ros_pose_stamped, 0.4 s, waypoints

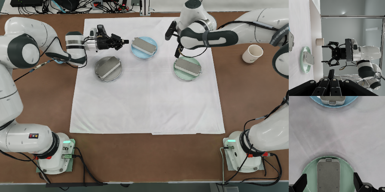R 543 -200 128, 0 0 -100, 89 -45 0, 88. L 576 124 193, -1 -100 7, 0 7 100, 1. Camera -95 18 1033, 36 1 -93, -1 -100 -1
right_pose: {position: {x: 0.5426, y: -0.1996, z: 0.1278}, orientation: {x: 0.851, y: 0.526, z: 0.000, w: 0.001}}
right_gripper: {position: 0.0885}
left_pose: {position: {x: 0.5760, y: 0.1243, z: 0.1925}, orientation: {x: 0.681, y: -0.004, z: -0.002, w: 0.733}}
left_gripper: {position: 0.0005}

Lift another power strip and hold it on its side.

right_pose: {position: {x: 0.5046, y: -0.2474, z: 0.1292}, orientation: {x: 0.851, y: 0.524, z: 0.001, w: 0.002}}
right_gripper: {position: 0.0888}
left_pose: {position: {x: 0.5759, y: 0.1242, z: 0.1923}, orientation: {x: 0.681, y: -0.004, z: -0.002, w: 0.732}}
left_gripper: {position: 0.0000}
